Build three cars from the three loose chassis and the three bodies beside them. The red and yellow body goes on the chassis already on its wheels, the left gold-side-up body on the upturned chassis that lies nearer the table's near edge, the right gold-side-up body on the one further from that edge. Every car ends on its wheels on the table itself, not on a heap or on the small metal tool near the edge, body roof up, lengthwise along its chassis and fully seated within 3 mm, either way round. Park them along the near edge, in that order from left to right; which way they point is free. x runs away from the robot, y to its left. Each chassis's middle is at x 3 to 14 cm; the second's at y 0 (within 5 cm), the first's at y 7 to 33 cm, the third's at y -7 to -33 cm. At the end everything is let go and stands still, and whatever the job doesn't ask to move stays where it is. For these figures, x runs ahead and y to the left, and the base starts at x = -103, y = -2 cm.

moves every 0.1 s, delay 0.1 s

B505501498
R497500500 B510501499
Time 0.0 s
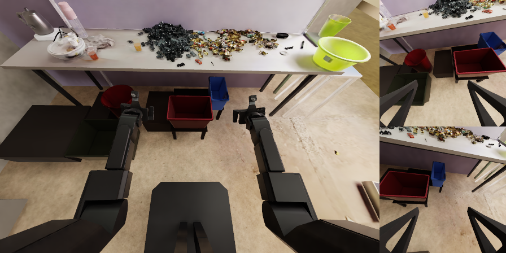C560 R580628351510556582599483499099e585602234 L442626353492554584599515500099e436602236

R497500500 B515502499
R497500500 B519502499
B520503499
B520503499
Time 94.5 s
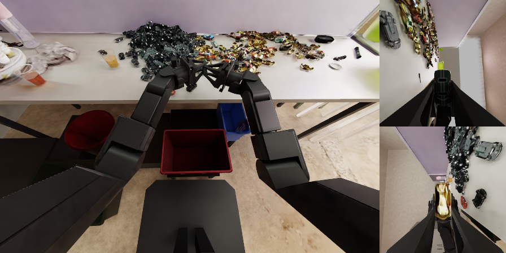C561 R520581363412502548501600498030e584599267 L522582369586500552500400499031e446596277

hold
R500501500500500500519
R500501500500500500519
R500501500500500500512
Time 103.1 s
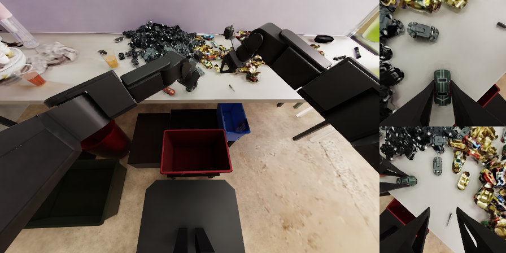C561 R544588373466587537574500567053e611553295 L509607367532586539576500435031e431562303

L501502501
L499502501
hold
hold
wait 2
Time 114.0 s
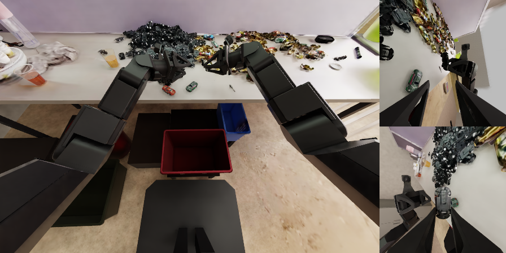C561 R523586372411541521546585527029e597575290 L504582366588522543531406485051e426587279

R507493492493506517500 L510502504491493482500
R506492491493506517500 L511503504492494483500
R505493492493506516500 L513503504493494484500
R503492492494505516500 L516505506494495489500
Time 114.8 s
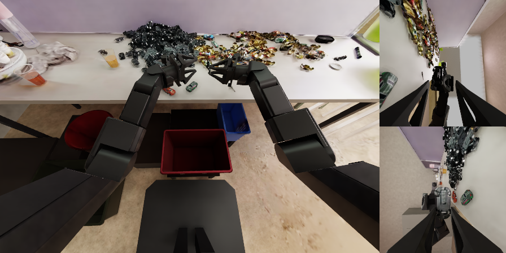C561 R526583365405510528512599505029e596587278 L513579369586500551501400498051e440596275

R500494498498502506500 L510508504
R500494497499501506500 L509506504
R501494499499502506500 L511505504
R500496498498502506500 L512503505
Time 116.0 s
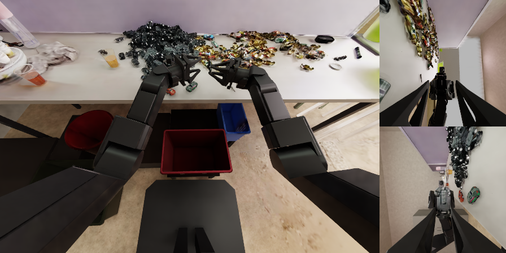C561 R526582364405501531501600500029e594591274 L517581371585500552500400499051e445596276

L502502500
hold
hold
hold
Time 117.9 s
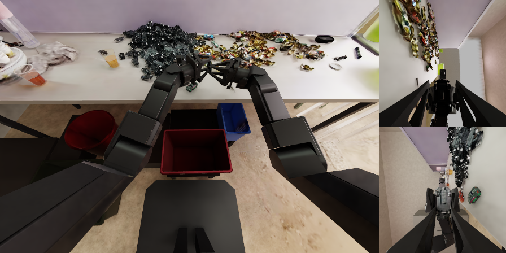C561 R526582364405500531500600500029e594591274 L529581373585499552500400499050e451594281

L494505502498500500493
L494503501499500500493
L494502501499499500493
L494502501499499500493
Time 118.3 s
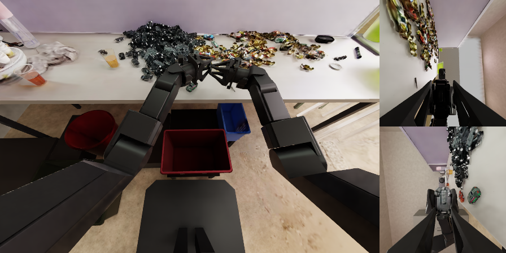C561 R526582364405500531500600500029e594591274 L529581373585500552500400500040e451594281

L494501501500500500493
L495501501500500500493
L495501501500499500493
L496501501500499500493
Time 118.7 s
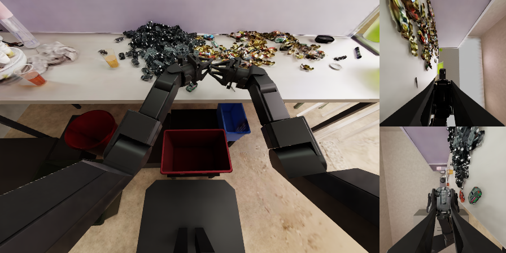C561 R526581364405500531500600500029e593592274 L529582373585500552500400501030e451594281

R501502500 L497501500500500500493
L497502501500500500495
L497502501500499501495
L498501501500499501507
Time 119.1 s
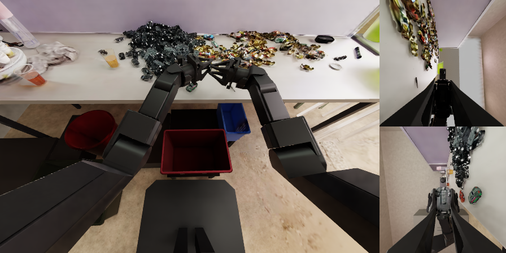C561 R525581364405500531500600500029e593592274 L528582373585500552500400501030e451594281

L498502500
L498502500
L498502500
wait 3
R501501500500500500520
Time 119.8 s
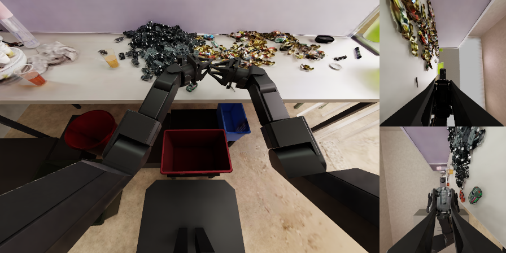C561 R525581364405500531500600500029e593592274 L528582373585500552500400501030e450594281

R501501500500500500520
R501501500500500500512 L502500499
L506498498
L506498498
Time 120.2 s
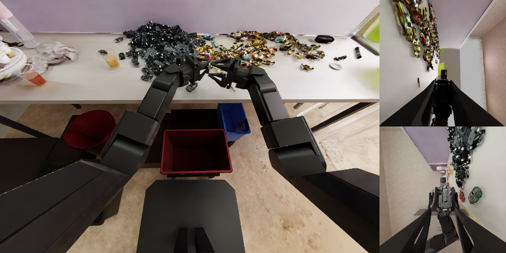C561 R525581364405500531500600500048e594591274 L527582374585501553501400501030e449594281

L506498498
L504499499
R507500499 L504499499
R513501497 L504499499
R526500495 L504499499
R533501491 L504499499
R523502494 L502500500
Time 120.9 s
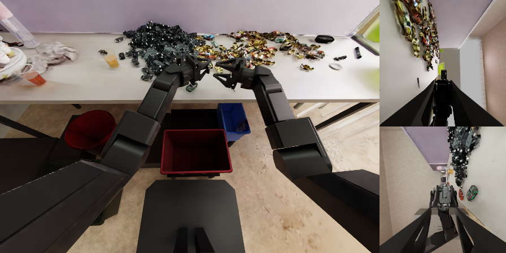C561 R534581362405500531500600499048e598591272 L527582374585501553501400501030e450593281

R521501496501501496500 L502502500502502504500
R523500495502499493500 L502504499503503509500
R527501497504499488506 L502504500505505513500e485486515
R525504502505500484506e518487501 L501503501507506517500e482481519
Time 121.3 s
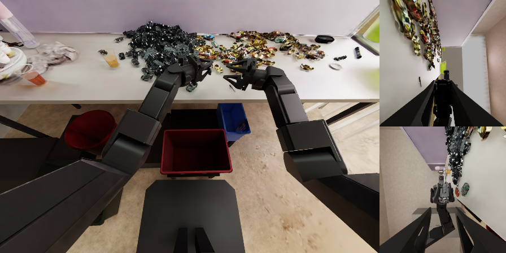C561 R545583361405508531509600501050e605588270 L531583372587506549508400498030e449591284

R514501503505498484500e514486506 L494506504507506520500
R509497505506498484500 L493507503506506519500
R509500504506497481500 L495508503506505519500
R510502503505497481500 L495508503507505519500
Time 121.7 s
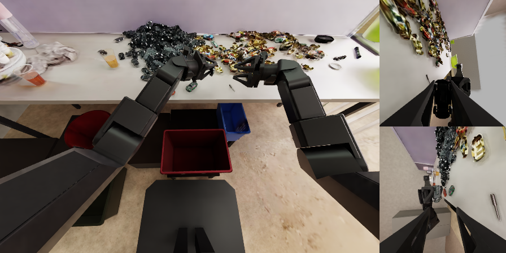C561 R552584363410529532533594508053e611582272 L533584372587525542533407486030e445584291

R509503504505497481500 L495507503507506519500
R508502504505497481500 L494507503506505519500
R508502504505498481500 L493507504506505519500
R508502503506497482500 L494508503506505519500
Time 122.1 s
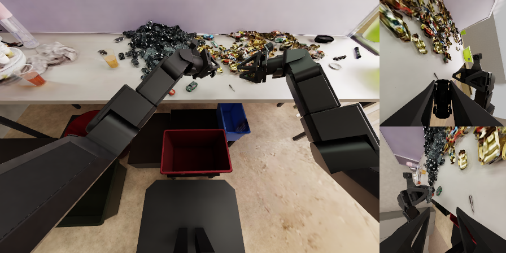C561 R558585365420550533557581515053e617574275 L535586371583543536553420474030e444577297

R509502503505497482500 L493509504506505519500
R510504504504497481500e512478508 L493508503506505519500
R509502504505497481500e511478508 L492510505507504519500e500482512
R511503504506498480500 L492511505506505519500e502483511
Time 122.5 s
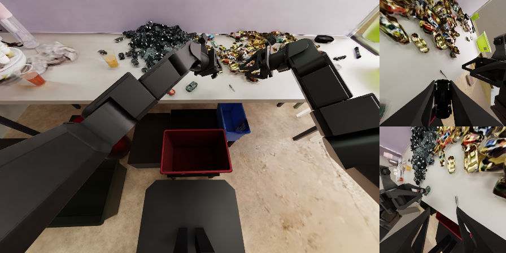C561 R564586368435567536576562521053e620567277 L537588370572560535569439461030e445569303

R509503503505497482500 L496513503505505518500
R508504503504497482500 L498512505506505519500
R509503504505497481500 L502512502505506519500
R509503503505497481500 L505511501505506518500
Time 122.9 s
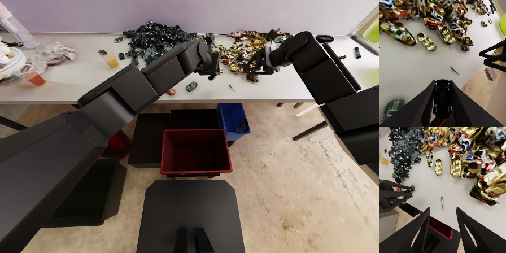C561 R570587370455579540589538526053e623561280 L536592371557574535579462451030e447562307

R509503503505497482500 L505512501506506518500
R509503503504497482500 L503513501506505518500
R510503504504498481500 L502514502505505517500
R509503504505497482500e503484507 L502513502505505516500
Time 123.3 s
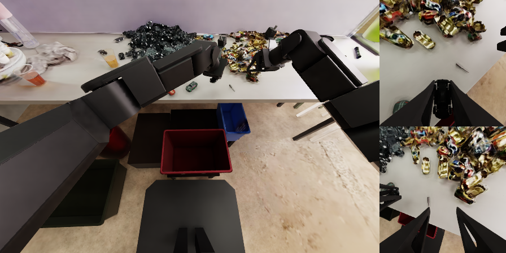C561 R576588372476586546595511529053e624556281 L539597370542583537580486441030e453556310

R503502501503497490500e503487504 L500517503504503512500
R500502498500499495500 L499518503502502508500
R498502499 L496515503500500506500
R495502499 L496513504500499503500
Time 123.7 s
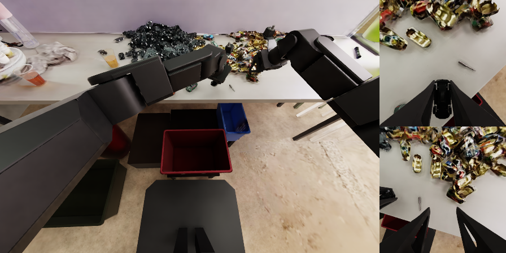C561 R578588373484587547595502530053e625553283 L540602370533586538578498438030e457554312

R495501499 L497512504
R495501499 L496513502
R496501500 L496514501
R498501500 L497516499
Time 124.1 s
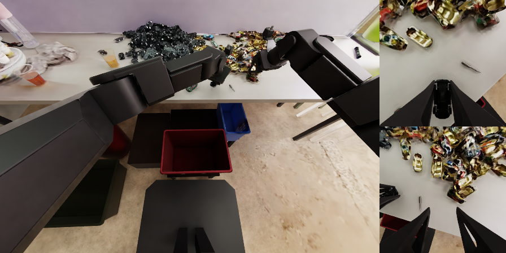C561 R577589373484587547595501531053e625553283 L540603371533586540578499438030e458554311

L497517499
Re502494501 L497516499
Re502494501 L497512500
L497509500
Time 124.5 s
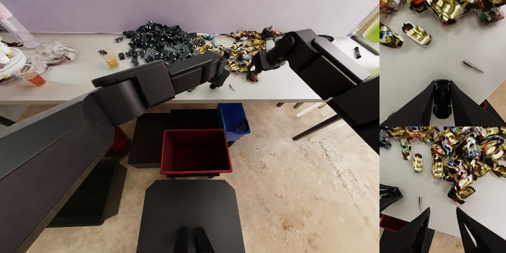C561 R576589373484587547595500532053e625552283 L540606371532586539578499438030e459555311

R503501499 L497508500
R502501500 L497507500
L497507500
L498506500
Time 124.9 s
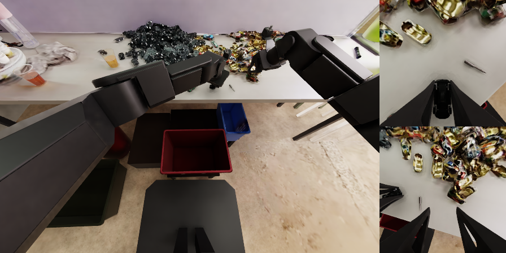C561 R577588373485587547595500531053e625551283 L539607371532586539578499438030e459555311

L499505500
L500502500
hold
hold
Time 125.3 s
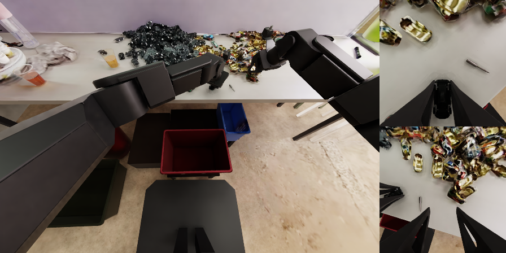C561 R577589373484587547595500531053e625551283 L539608371532587539579499438030e459556311

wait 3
L500501500500500501518
L499501500500500501518
L500500500500500500511
hold
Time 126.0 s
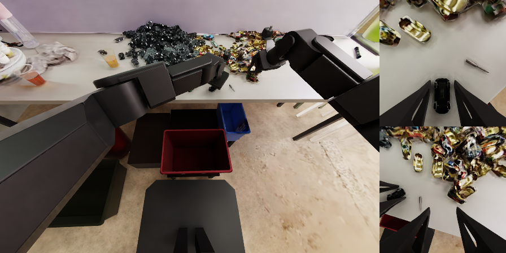C561 R577589373484587547595500531053e625551283 L539608370531587539578500438046e459556311

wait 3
L499497500
L499495500
L499489501
L499483501
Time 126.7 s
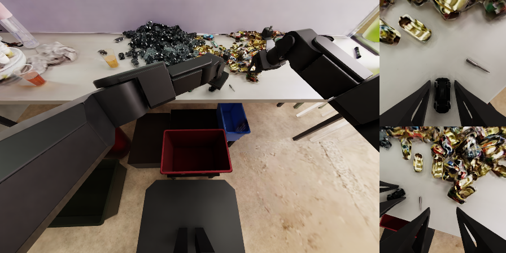C561 R577589373484587547595500531053e625551283 L539608370530587538579500438046e459555311

L496475501
L491470501
R489502505 L476473499
R479503511 L461478500
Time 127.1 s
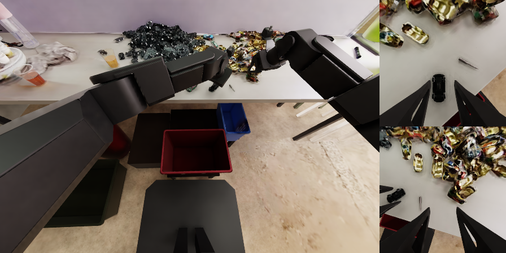C561 R577589373485587547595500530053e624551284 L538601368530588538577501437046e456553312

R479503510 L469485502
R473505512 L472487499
R472506515 L470487494
R467506517 L463487493
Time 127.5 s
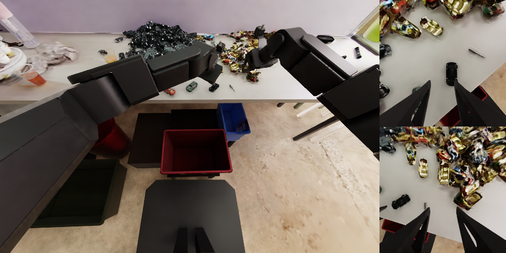C561 R568589378485587547595501530053e618552290 L527597366530587538577501436046e444552310

R465507516 L457491495
R469507517500499500500 L459492493e460506486
R471507516 L463493491e463507485
R474510516 L476497495
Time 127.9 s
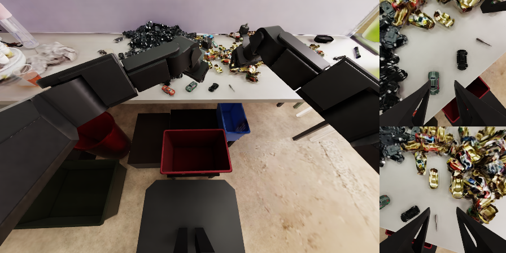C561 R556591384483587547595501532053e609553297 L512594364530587538578500438046e432552307

R478513514 L489498498
R483513511 L497497499
R489513509 L498497498
R494512508 L497498499
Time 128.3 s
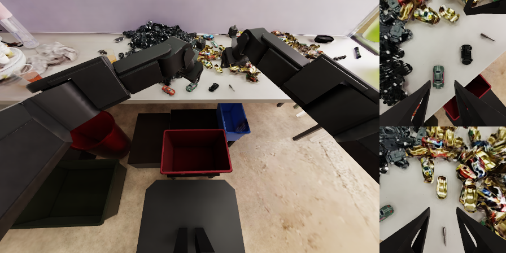C561 R549595389483587547595502532053e602554301 L510594364530587539578501438046e429553306

R495512506 L497497499
R494510504 L496499500
R494509503 L495501500
R495509503 L496502501
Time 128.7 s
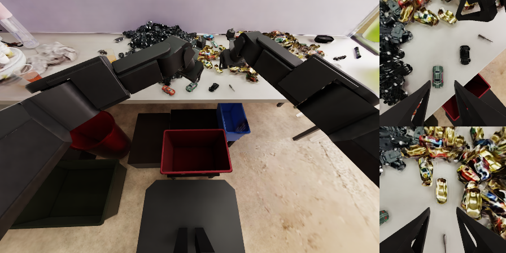C561 R549598390483587547595502531053e599554302 L510593363531587539578500437046e428553306

R495510503 L498501500
R495511502
R495509501
R496507500
